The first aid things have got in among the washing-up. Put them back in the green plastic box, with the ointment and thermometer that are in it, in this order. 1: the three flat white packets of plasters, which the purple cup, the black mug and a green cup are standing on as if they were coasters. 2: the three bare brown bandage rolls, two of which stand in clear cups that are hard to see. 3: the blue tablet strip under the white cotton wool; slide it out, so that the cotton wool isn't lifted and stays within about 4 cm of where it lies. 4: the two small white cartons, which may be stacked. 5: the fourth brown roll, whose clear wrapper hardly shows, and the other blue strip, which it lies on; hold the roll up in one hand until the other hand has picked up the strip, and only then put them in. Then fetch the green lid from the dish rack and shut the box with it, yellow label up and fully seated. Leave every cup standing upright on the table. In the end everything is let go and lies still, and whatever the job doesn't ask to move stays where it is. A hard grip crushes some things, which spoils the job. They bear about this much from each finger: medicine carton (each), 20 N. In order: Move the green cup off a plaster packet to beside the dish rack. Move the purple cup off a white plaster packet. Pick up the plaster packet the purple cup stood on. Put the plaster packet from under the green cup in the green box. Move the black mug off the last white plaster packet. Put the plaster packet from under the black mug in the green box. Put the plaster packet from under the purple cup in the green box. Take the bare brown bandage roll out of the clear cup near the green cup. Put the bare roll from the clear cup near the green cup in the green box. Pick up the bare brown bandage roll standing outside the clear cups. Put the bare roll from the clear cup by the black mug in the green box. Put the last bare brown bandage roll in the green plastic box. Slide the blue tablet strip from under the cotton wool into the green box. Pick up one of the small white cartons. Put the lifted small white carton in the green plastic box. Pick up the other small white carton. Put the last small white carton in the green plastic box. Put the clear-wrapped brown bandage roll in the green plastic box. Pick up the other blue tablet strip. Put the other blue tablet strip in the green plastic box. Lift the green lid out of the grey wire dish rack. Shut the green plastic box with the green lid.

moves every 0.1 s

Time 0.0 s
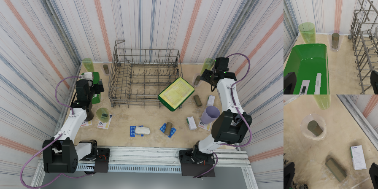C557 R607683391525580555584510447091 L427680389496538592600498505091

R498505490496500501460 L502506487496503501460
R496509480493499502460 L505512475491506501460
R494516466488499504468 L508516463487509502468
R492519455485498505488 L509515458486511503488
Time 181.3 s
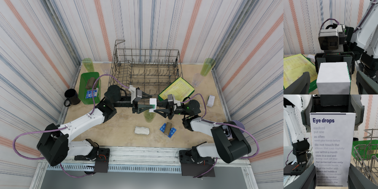C557 R516675339401489502501504600036 L514660340600505501501501400057

R500496499 L510520503
R500496499 L507518503
R500496499 L505514502
R500497499 L503512503
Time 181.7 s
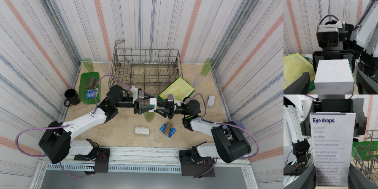C557 R516674339401489501501503600036 L516662340600506499499501400057

R500498499 L503513503
L503513503
L502514503498500501495
L502514503498500501495
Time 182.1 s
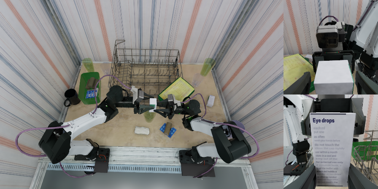C557 R516674339401489501501503600036 L516661340600505499499501400054

L502514504498500501495
L502514503498500501495
L502515503498500501495
L502515503498500501495
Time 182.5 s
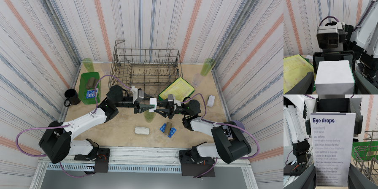C557 R516674339401488501501503600036 L516661340600505499499502400047

L502515503497500502495
L502516503497500502495
L502516503497500502495
L502516503497500502495
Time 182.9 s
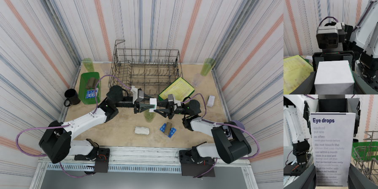C557 R516674339401488501501503600036 L516661340600504498498502400040

L502516504497499502495
L502516504497499502495
L501515505497499502500
L501515505497499502500
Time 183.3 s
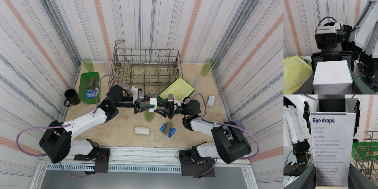C557 R516674339401488501501503600036 L516661340600504497497502400037

L501515505497499502500
L501515504497499502500
L501515504497499502500
L501515504497499502500
L501515504497499502500
L501516505497499502500
L501515504497498502500
L501515504497498502500
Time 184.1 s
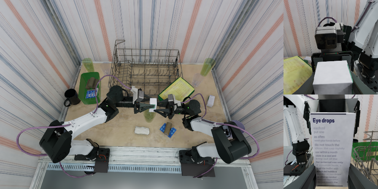C557 R516674339401488501501502600036 L516661340600504497497502400037

L501515504497498503500
L501515504497498503500
L501515504497498503500
L501515504497498503500
L501515504497498503500
L501515504497498503500
R500500500500500500521 L501515504497498503500
